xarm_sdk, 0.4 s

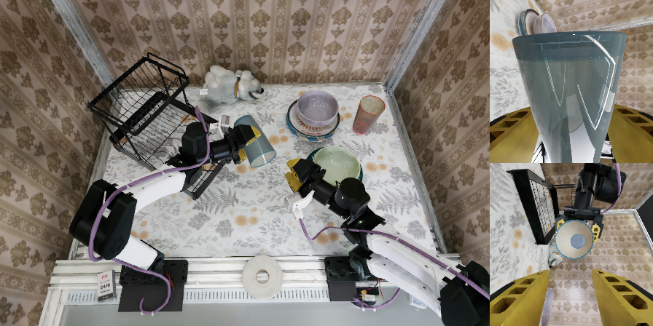R 232 -101 216, 66 75 -5, 5 2 100, 56. L 325 -1 223, 38 -90 -19, -2 -22 98, 75. Camera -162 8 948, 50 2 -87, -1 -100 -3
right.set_servo_cartesian([231.5, -100.7, 216.0, 92.7, -1.3, 138.4])
right.set_gripper_position(489)
left.set_servo_cartesian([325.1, -1.3, 223.0, 101.2, -5.6, 21.7])
left.set_gripper_position(660)

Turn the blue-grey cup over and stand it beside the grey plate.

right.set_servo_cartesian([224.1, -97.8, 215.6, 91.6, -0.8, 140.2])
right.set_gripper_position(493)
left.set_servo_cartesian([321.5, -24.4, 260.4, 91.7, -1.7, 16.5])
left.set_gripper_position(481)
